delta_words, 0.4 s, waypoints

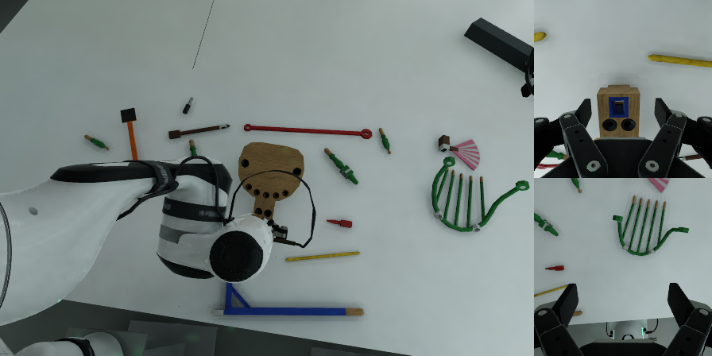R 478 365 335, 1 100 -3, 98 -2 -22, 87. L -14 703 223, 6 91 41, -98 -1 18, 76. Camera 756, 1 89 45, 100 -1 0

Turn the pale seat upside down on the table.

L right 5 away 6 tipaway 1 ccw 1 tipright 1 open 1
